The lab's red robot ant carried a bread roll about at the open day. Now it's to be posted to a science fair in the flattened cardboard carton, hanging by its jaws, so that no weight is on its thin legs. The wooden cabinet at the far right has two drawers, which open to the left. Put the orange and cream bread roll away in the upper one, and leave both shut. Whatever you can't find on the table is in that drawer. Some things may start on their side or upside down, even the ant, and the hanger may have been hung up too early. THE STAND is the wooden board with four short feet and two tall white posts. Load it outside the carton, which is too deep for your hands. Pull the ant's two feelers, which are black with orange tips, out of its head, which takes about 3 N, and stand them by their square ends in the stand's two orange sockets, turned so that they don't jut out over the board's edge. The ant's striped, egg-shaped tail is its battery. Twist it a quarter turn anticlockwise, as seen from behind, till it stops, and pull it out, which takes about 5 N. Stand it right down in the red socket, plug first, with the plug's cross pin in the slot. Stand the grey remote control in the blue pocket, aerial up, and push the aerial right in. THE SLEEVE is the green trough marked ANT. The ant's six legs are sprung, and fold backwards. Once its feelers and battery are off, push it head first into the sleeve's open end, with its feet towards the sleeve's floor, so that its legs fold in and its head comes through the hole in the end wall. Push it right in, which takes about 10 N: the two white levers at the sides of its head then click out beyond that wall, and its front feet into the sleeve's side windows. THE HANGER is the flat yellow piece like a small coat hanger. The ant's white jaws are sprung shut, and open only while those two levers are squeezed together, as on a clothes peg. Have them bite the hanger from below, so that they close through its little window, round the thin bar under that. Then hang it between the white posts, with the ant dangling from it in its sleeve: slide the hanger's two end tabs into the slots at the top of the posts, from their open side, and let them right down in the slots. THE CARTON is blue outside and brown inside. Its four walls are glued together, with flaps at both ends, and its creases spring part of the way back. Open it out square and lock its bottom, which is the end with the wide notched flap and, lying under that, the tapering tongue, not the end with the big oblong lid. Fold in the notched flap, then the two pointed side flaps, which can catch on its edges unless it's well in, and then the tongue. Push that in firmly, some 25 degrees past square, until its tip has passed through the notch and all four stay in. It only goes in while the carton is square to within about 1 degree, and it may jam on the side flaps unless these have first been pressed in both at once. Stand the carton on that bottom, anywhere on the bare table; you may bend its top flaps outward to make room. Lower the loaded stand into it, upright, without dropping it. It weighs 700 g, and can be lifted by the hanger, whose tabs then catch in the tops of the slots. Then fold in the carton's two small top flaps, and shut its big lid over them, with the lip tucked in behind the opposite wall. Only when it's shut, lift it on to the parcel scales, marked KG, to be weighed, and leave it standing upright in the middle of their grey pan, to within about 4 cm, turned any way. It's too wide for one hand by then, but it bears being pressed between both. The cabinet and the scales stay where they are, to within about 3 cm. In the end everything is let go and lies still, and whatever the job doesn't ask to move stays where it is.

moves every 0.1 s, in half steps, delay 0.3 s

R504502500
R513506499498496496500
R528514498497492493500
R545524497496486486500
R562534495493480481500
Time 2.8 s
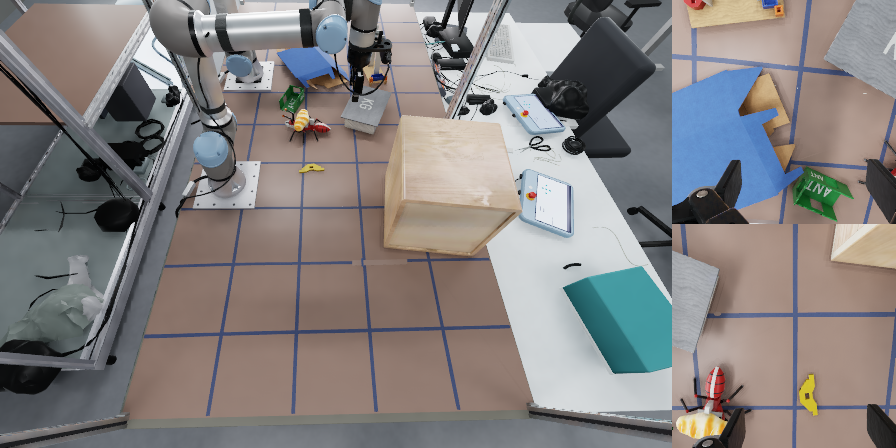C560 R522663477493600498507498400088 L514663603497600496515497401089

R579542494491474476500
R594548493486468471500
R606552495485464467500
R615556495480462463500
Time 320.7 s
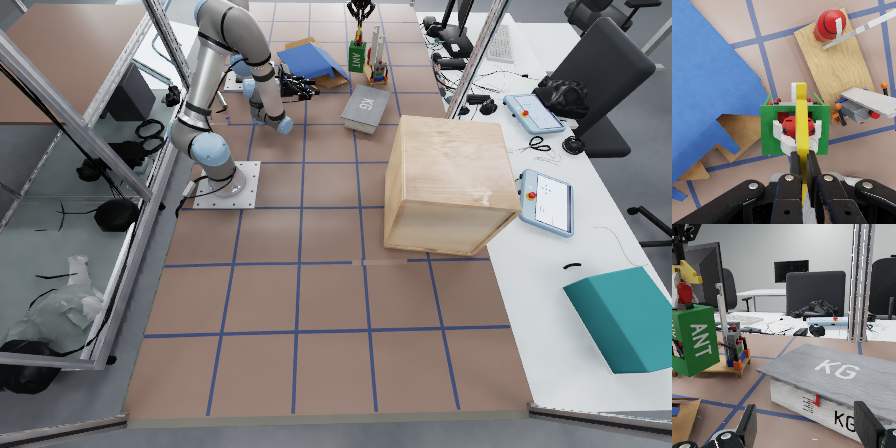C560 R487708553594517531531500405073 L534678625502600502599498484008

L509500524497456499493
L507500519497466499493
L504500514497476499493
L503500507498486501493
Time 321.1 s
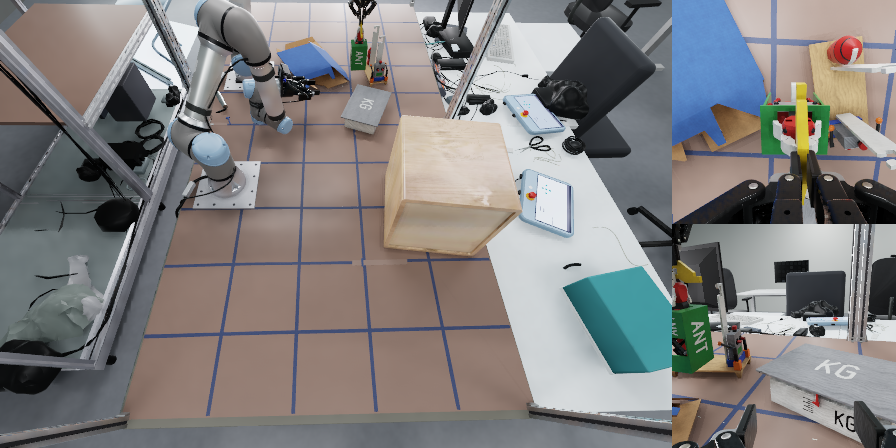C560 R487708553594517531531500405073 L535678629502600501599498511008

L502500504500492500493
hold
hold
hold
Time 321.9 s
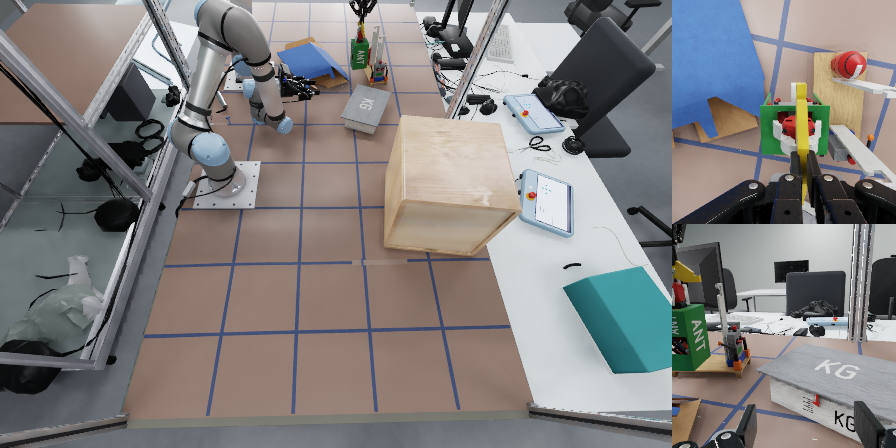C560 R487708553594517531531500405073 L536678632502600501597498524008

L529550504
L521536503
L513520500
L506510499
L504504498
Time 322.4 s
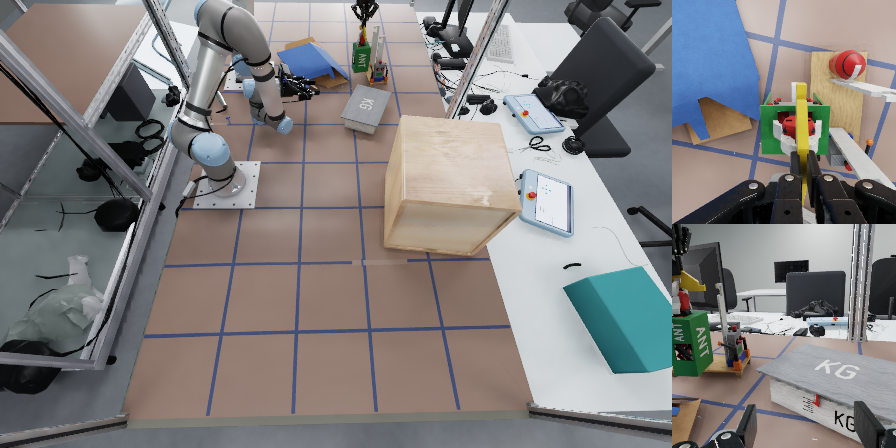C560 R487708553594517531531500405073 L539683632501600500597499525008

hold
hold
hold
hold
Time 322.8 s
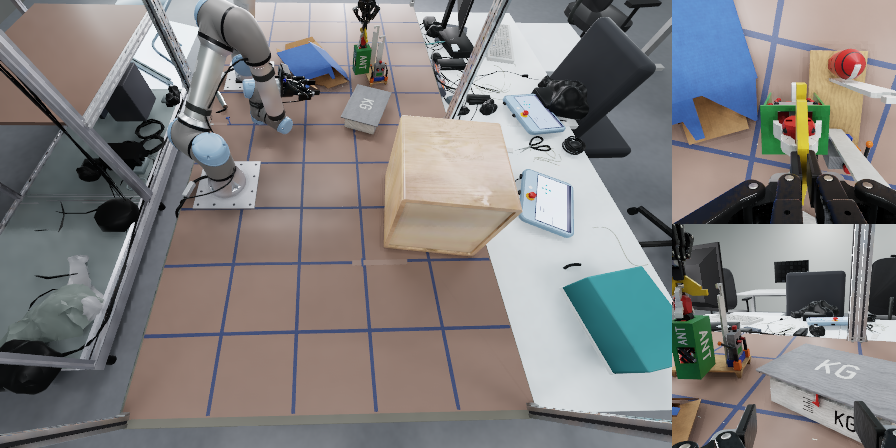C560 R487708553594517531531500405073 L540685632500600500597500525008

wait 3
R507500514
R524498551502496499500
R548496603501490497500
R575490659503486496500
R596478709502480495500
R607464742502478495500
R585468694502482495500
R581456696502482495500
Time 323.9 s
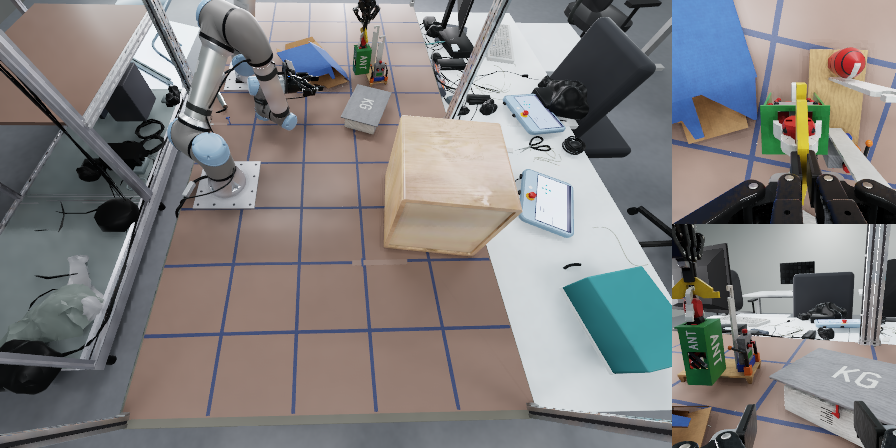C560 R493708563593516534534500406073 L540685632501600500597500525008

R574450686502482495500
R569446675502484495500
R554452643501486497500
R537466598501490497500
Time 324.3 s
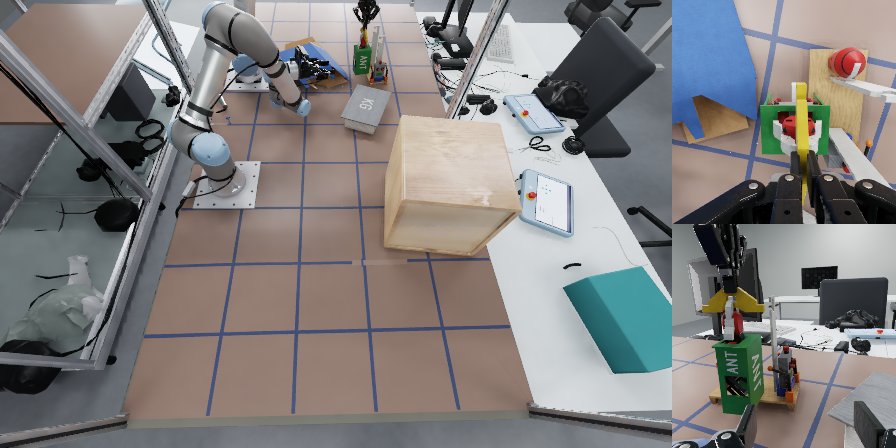C560 R504704589590514541542500409073 L540685632500600500597500525008

R521478559500494500500
R510490531
R505496515
R502500508
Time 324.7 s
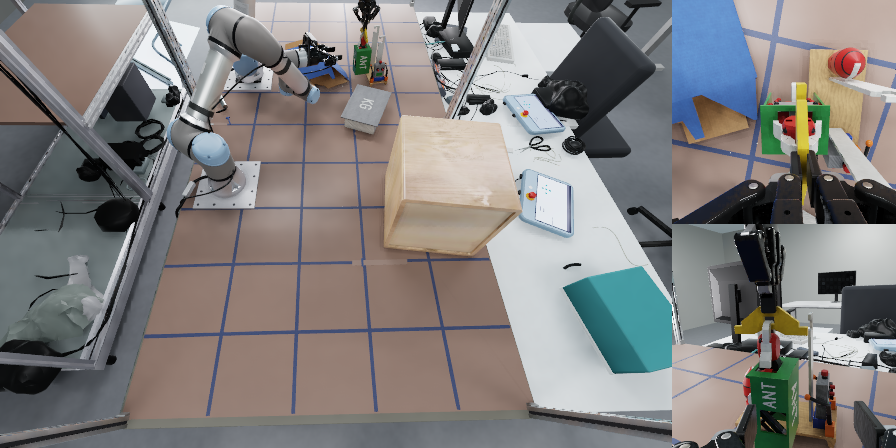C560 R511698606588512546547500412073 L540685632500600500597500525008

R500500504
hold
hold
hold
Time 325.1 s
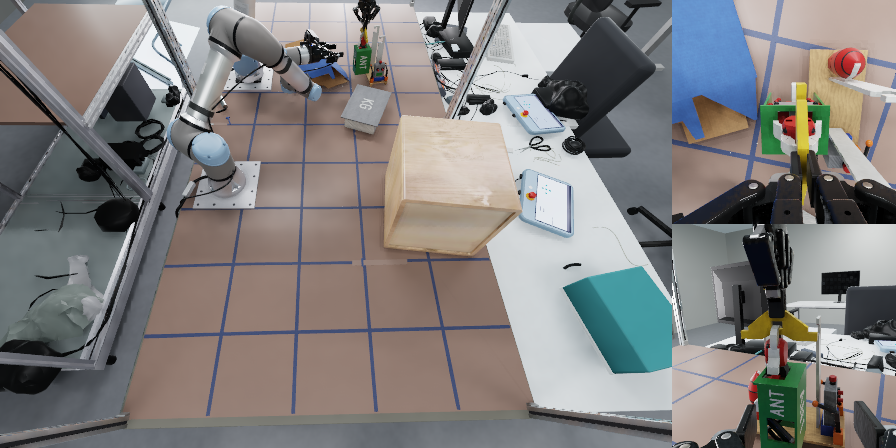C560 R512697609587512547548500412073 L540685632500600500597500525008

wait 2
L511502504
L520502506
L520502506
L527504505
L527504505
L527504505
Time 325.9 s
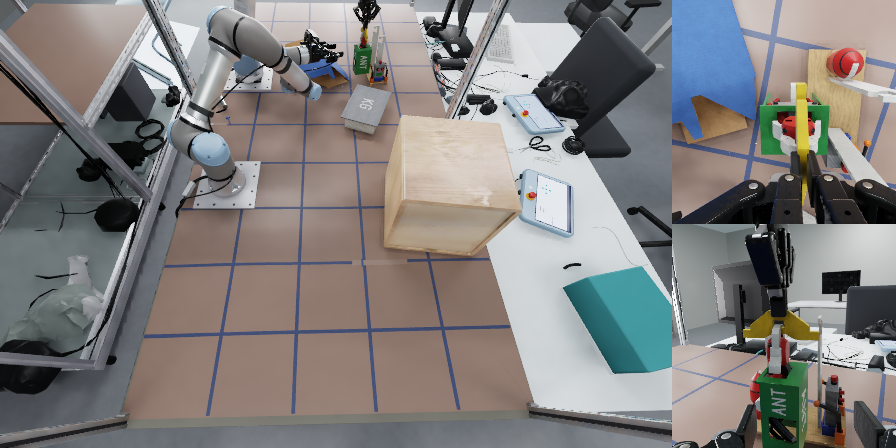C560 R512697610587512547548500412073 L541685632501600500597499525008

L527504505
L527504505
L526504503
L524504504
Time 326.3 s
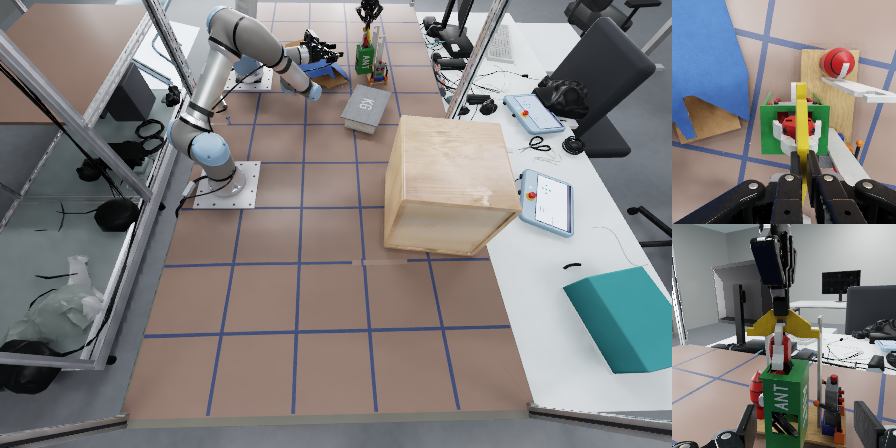C560 R512697609587512547548500412073 L544685633501600500597499525008

L521504503
L520504504
L517504503
L517504503
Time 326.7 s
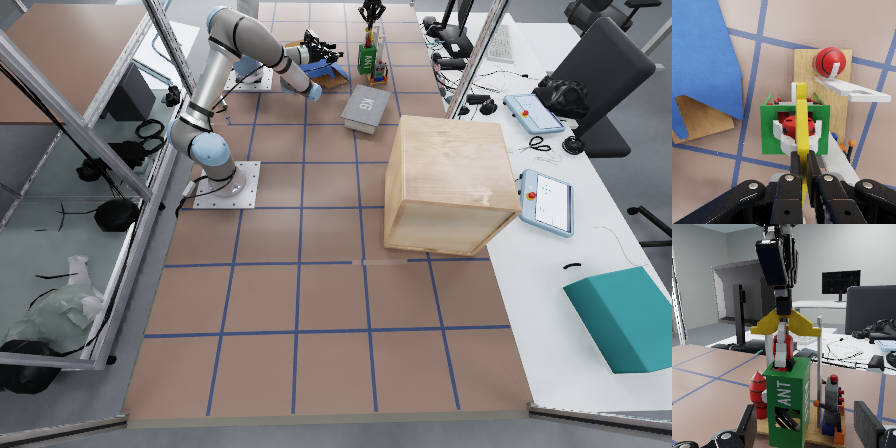C560 R512697609587512547548500412073 L547685633501600500597499525008

L514504502
L514502502
L512502501
L512502501
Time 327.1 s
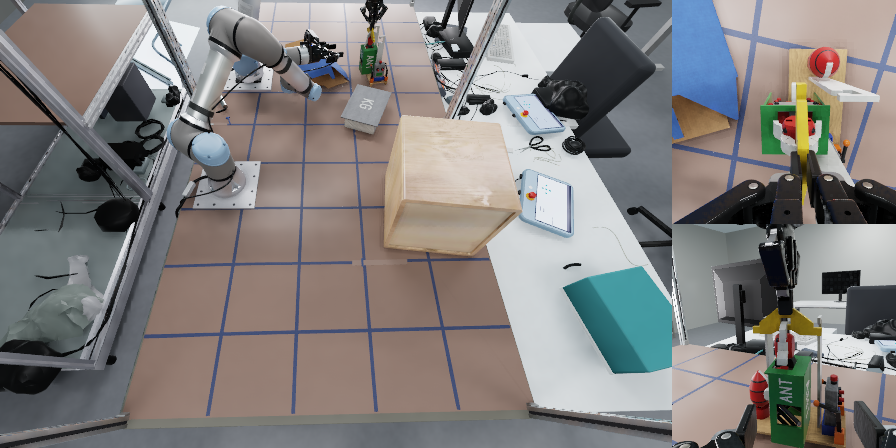C560 R512697609587512547548500412073 L549685634501600500597499525008

L509502500
L509504500
L509504500
L510504502
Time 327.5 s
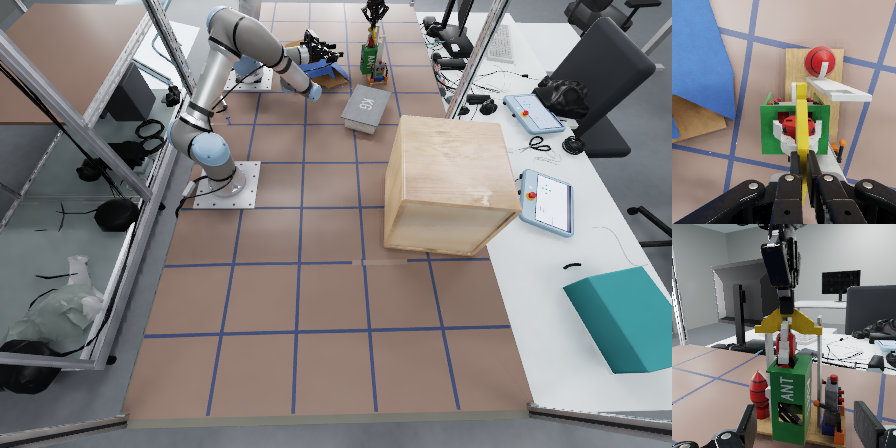C560 R512697609587512547548500412073 L550685634501600500597499525008

L510504502
L510502502
L510502502
L509502500
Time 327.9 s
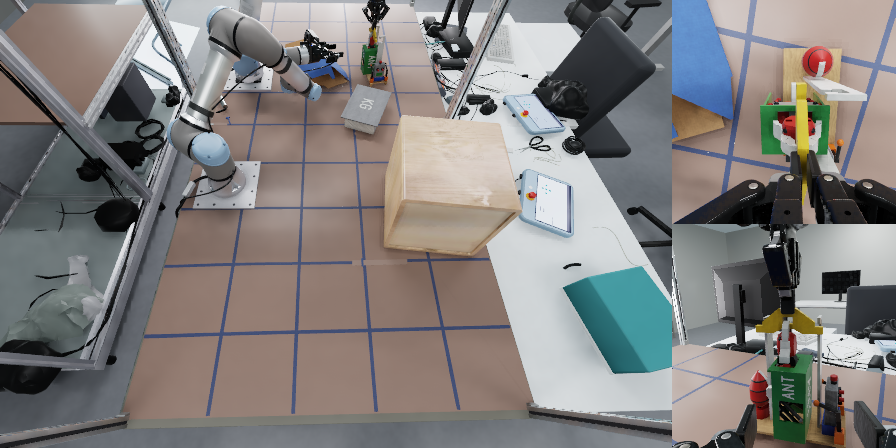C560 R512697609587512547548500412073 L551685634501600500597499525008

L509502500
L507502501
L507504501
L504504500
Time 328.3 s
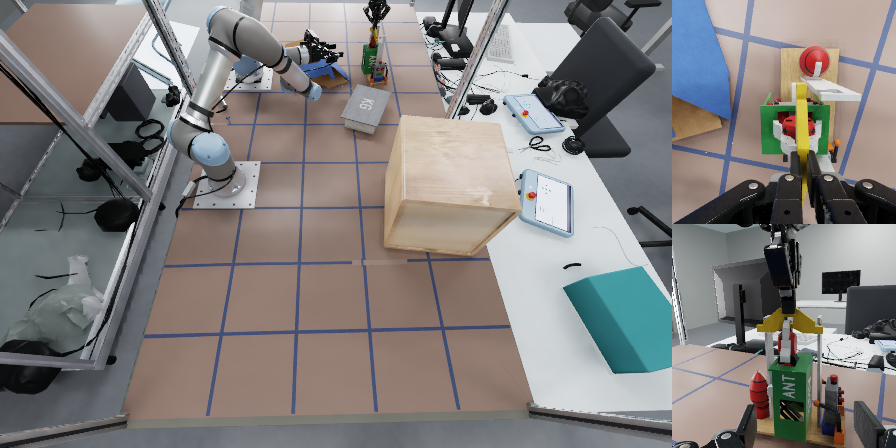C560 R512697609587512547548500412073 L552685635501600500597499525008

L503504501
hold
hold
hold
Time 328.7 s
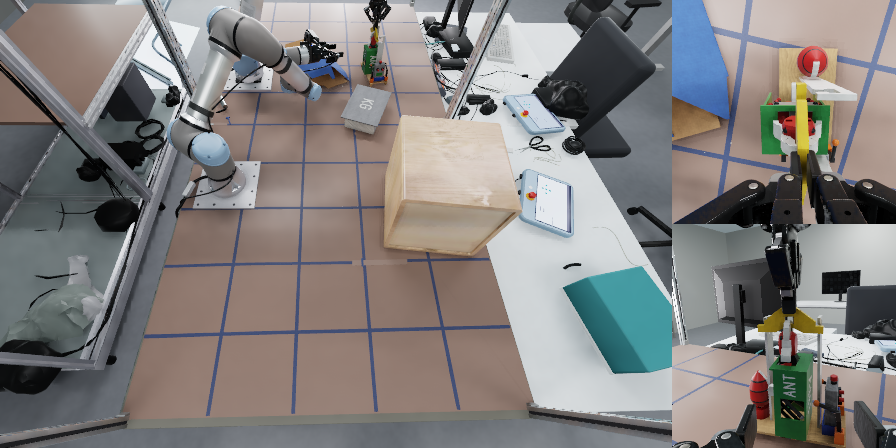C560 R512697609587512547548500412073 L553686635501600500597500525008

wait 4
L503498501
L503498501
L505496502
L506498504
L504498503
L504498503
hold
hold
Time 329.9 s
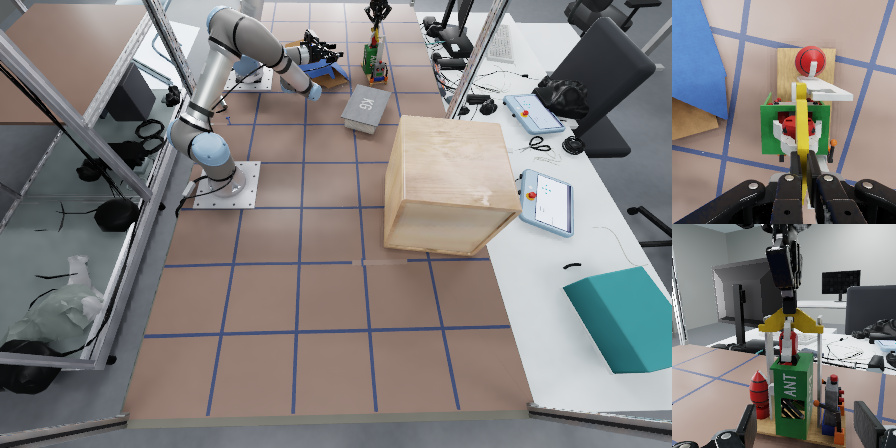C560 R512697609587512547548500412073 L554686635501600500597499525008

hold
hold
L498502501
L496502502
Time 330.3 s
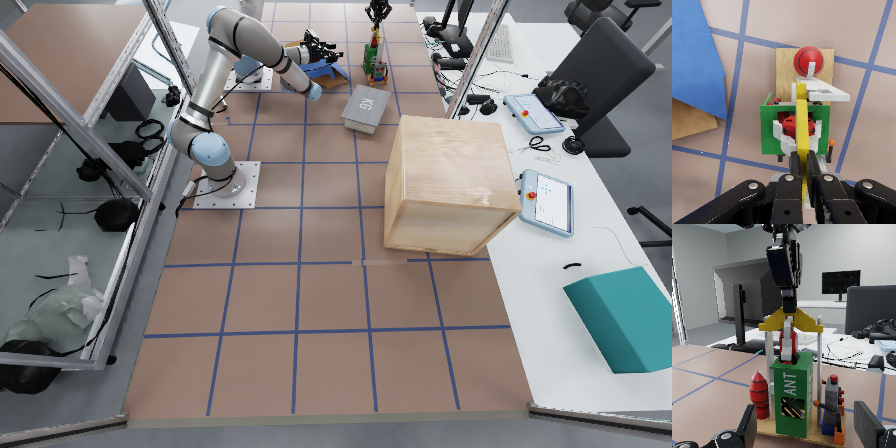C560 R512697609587512547548500412073 L554685635501600500597500525008

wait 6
L504498500
L509498500
L509498500
L513498500
L513502500
L513502500
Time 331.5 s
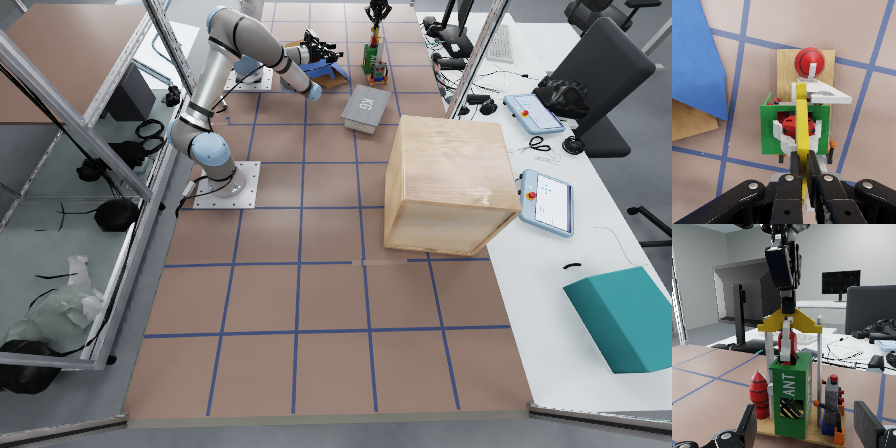C560 R512697609587512547548500412073 L554685636501600500597499525008

L512502501
L512504501
L512504501
L512504501
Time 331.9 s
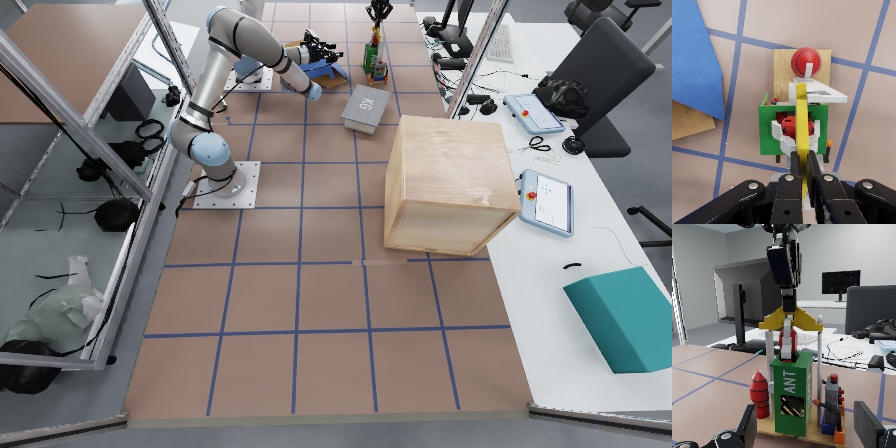C560 R512697609587512547548500412073 L556685636501600500597499525008

L510504502
L509502500
L509502500
L509502500
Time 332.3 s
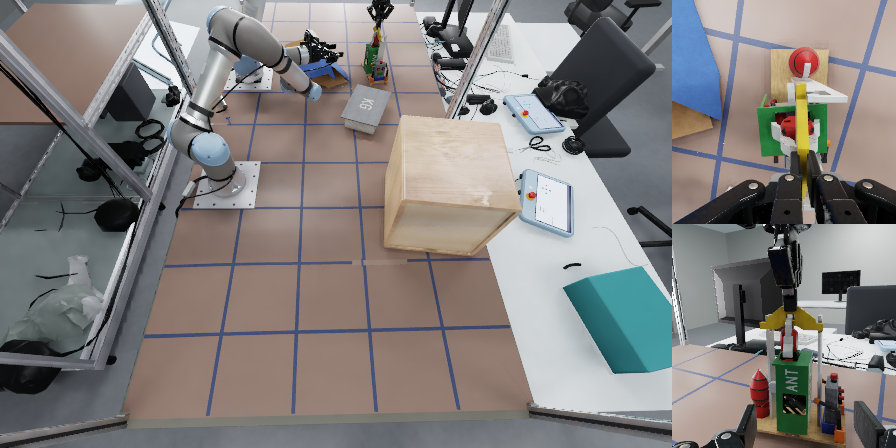C560 R512697609587512547548500412073 L557685636501600500597499525008

L509504500
L509504500
L509504500
L509504500
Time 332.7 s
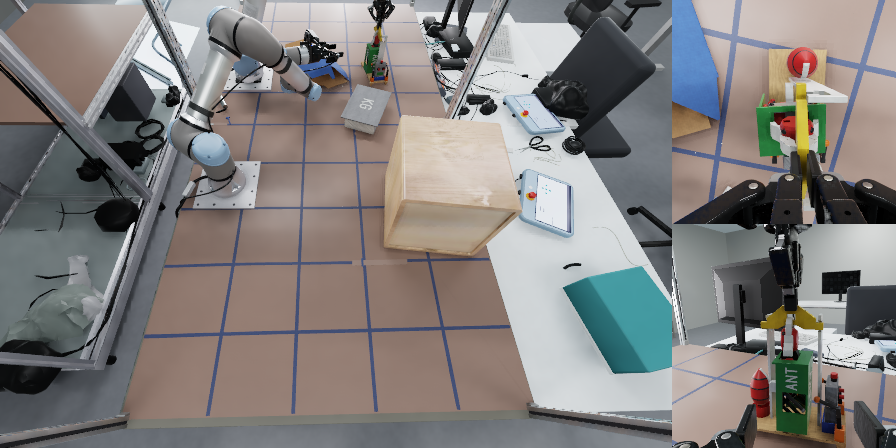C560 R512697609587512547548500412073 L558685636501600500597499525008

L509502500
L507502501
L504502500
L504504500
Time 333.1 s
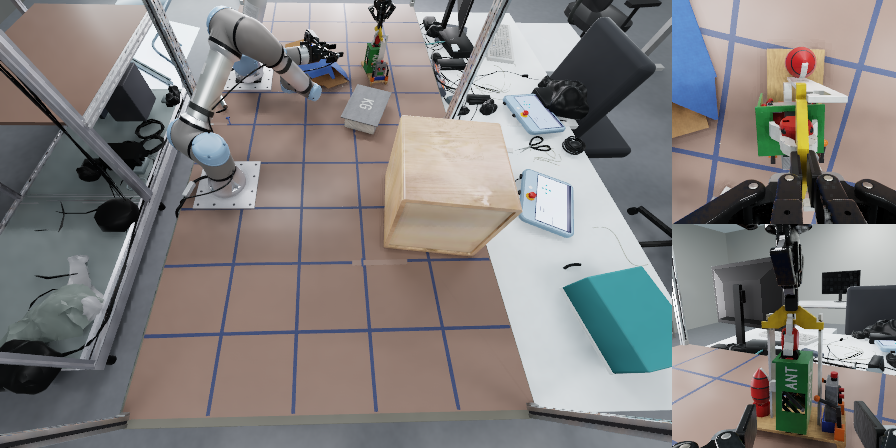C560 R512697609587512547548500412073 L559685636501600500597499525008

L502504499
L502504499
hold
hold
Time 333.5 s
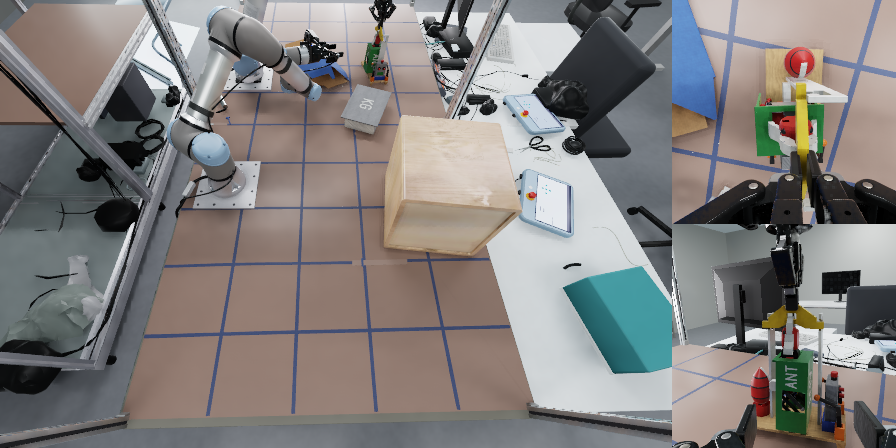C560 R512697609587512547548500412073 L559685637501600500597499525008

hold
hold
hold
hold
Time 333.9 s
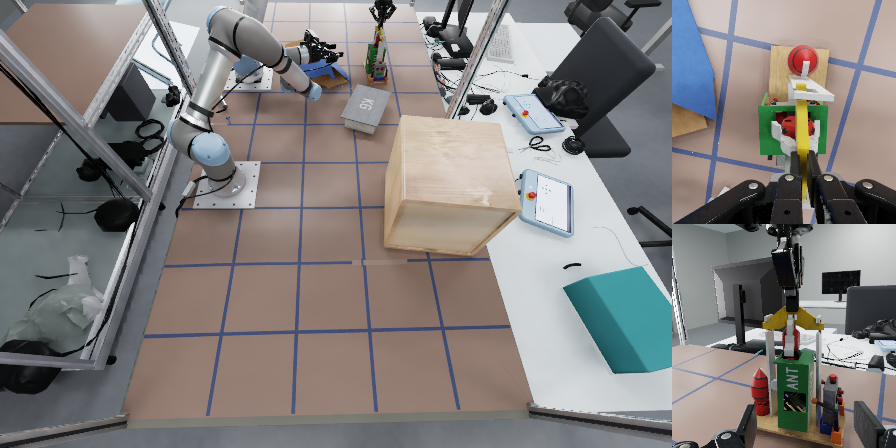C560 R512697609587512547548500412073 L559686637500600500597500525008

hold
hold
hold
hold
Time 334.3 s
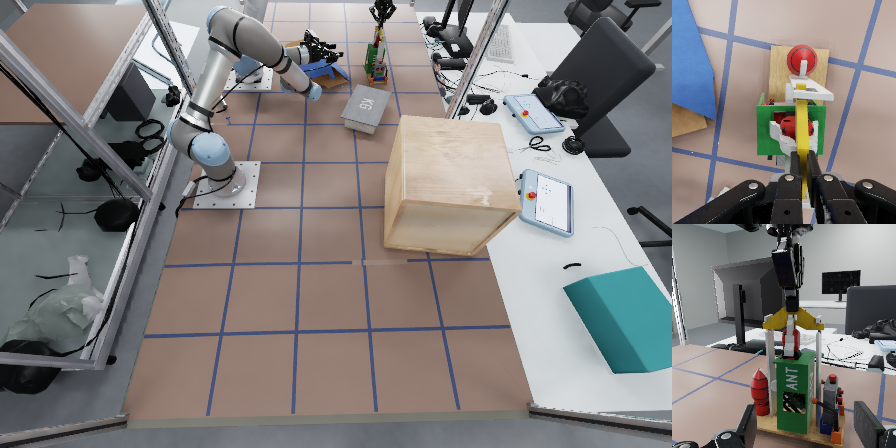C560 R512697609587512547548500412073 L559686636500600500597500525008

hold
hold
hold
hold
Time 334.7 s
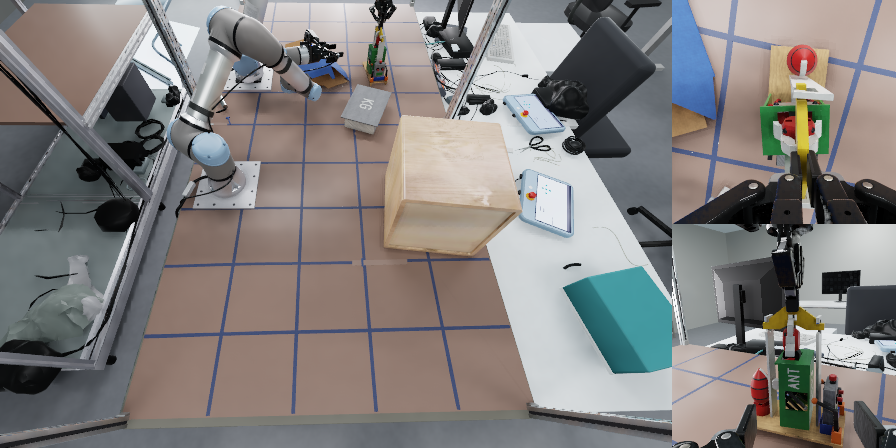C560 R512697609587512547548500412073 L559686636500600500597500525008

hold
hold
hold
hold
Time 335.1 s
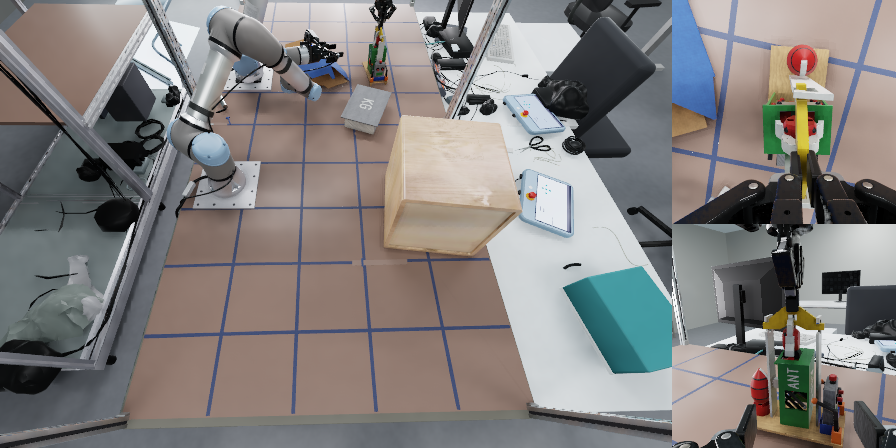C560 R512697609587512547548500412073 L559686636500600500597500525008

hold
hold
hold
hold
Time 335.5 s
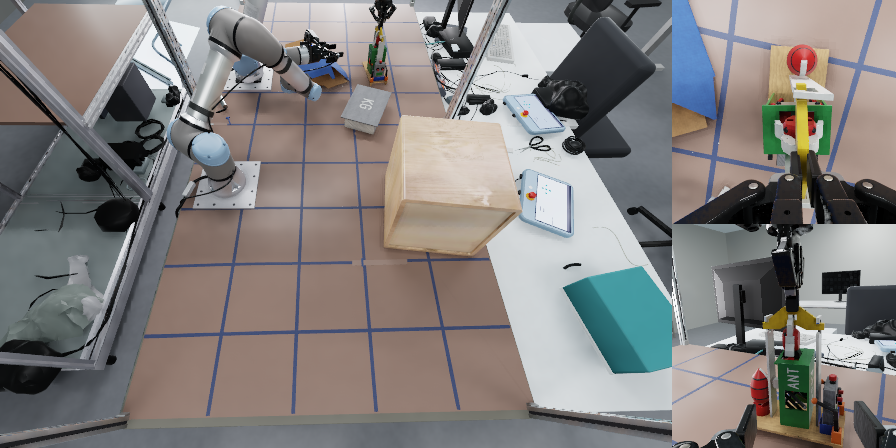C560 R512697609587512547548500412073 L559686636500600500597500525008

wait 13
L503502501499504498493
L503502501
L505502502499508498493
L504504503500512500493
L505502502500512500493
L504502503500510500493
L504504503500506500493
L501504502
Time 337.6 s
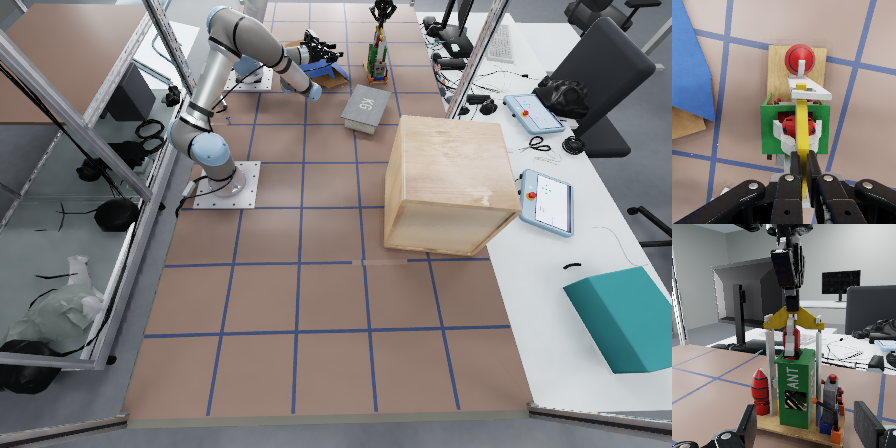C560 R512697609587512547548500412073 L560685637501600500597499522008

hold
hold
hold
hold
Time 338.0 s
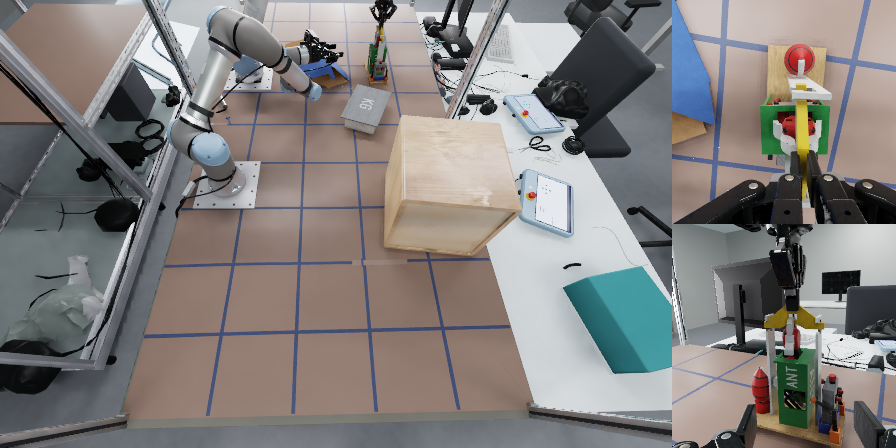C560 R512697609587512547548500412073 L560685637501600500598499519008

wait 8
L502498499500504500493
L503498501500508500493
L503498501500508500493
L504498500
hold
hold
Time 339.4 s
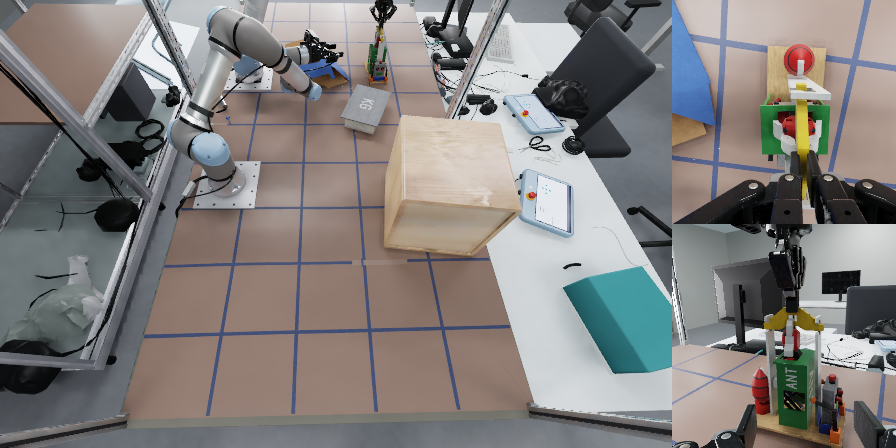C560 R512697609587512547548500412073 L560686637501600499598499518008

hold
hold
hold
hold
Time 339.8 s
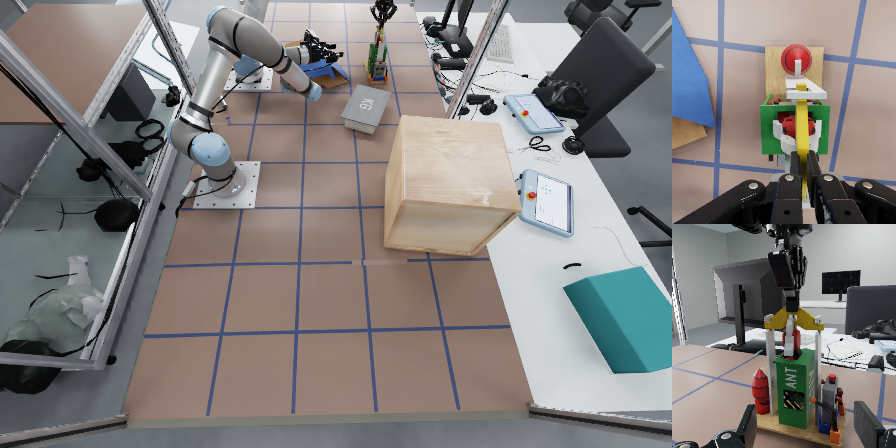C560 R512697609587512547548500412073 L561686637501600499599499516008

hold
L499502503
L501504502
L501506502
L501508502
L499510503
L499510503
L499510503
L499510503
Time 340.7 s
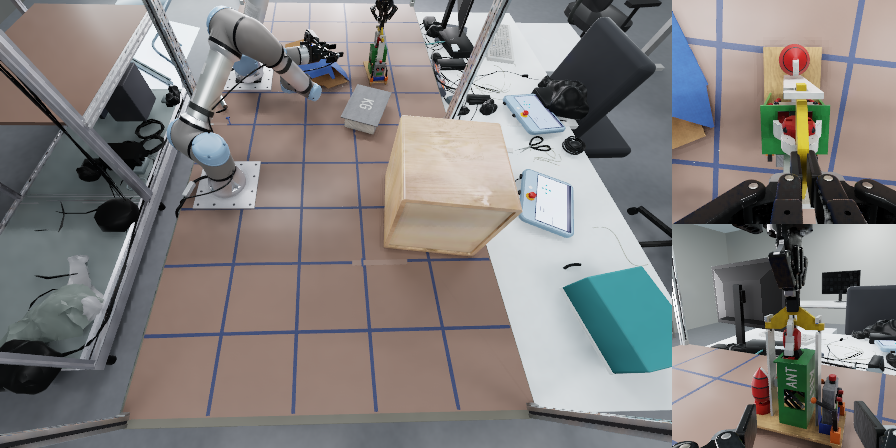C560 R512697609587512547548500412073 L561686637501600499599499515008

L499510503
L498510501
L498508501
L498506501
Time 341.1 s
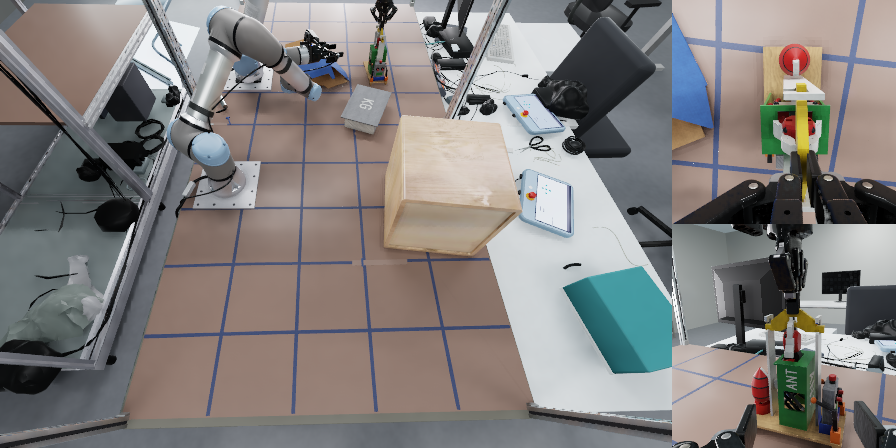C560 R512697609587512547548500412073 L561687637501600499599499515008

L501504502
L499504503
hold
hold
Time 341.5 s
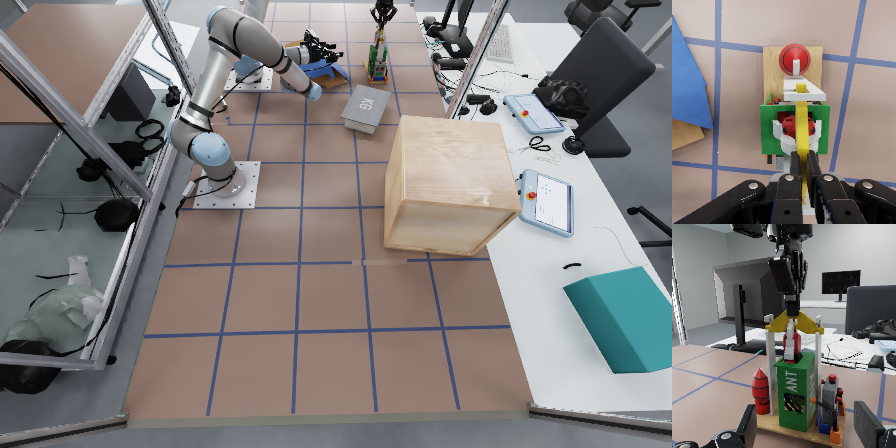C560 R512697609587512547548500412073 L561688637502600499599499515008

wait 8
L498502501499498503523
L498502501499498503523
L498502501499498503523
L498502501501500502523
L500500500500500500512
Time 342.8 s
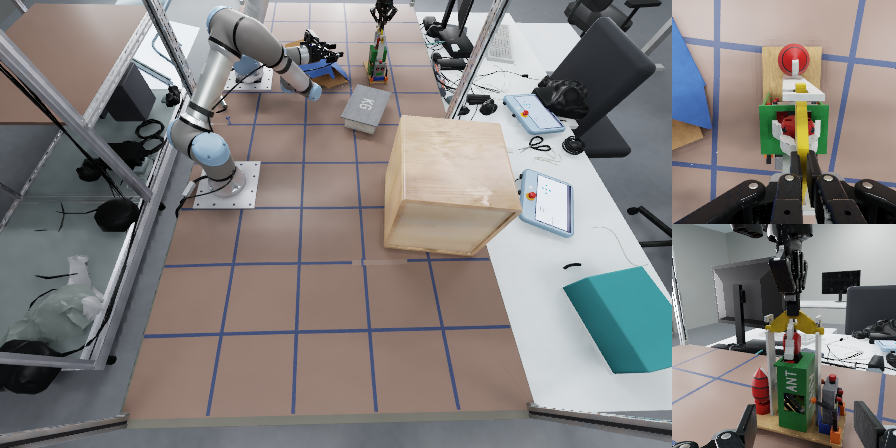C560 R512697609587512547548500412073 L561688637502600499599498516008

hold
hold
hold
hold
